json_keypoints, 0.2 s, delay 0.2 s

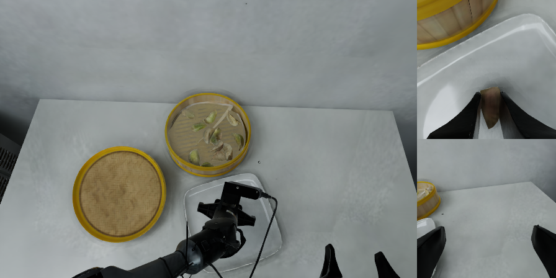R 177 -306 161, 96 -9 -26, -12 -99 -8, 102. L 302 -47 31, 46 -11 -88, -23 -97 0, 19. Camera 149 0 777, 43 1 -90, 2 -100 -1
{"right": {"points": [62.2, -294.9, 192.7, 184.5, -245.8, 165.9, 170.3, -366.2, 156.2]}, "left": {"points": [247.1, -34.1, 136.5, 297.6, -65.9, 30.6, 306.7, -28.2, 30.7]}}

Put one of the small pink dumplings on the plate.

{"right": {"points": [62.2, -294.9, 192.8, 184.5, -245.8, 166.0, 170.3, -366.2, 156.4]}, "left": {"points": [247.1, -32.2, 126.4, 297.0, -61.4, 19.9, 304.7, -28.5, 19.9]}}
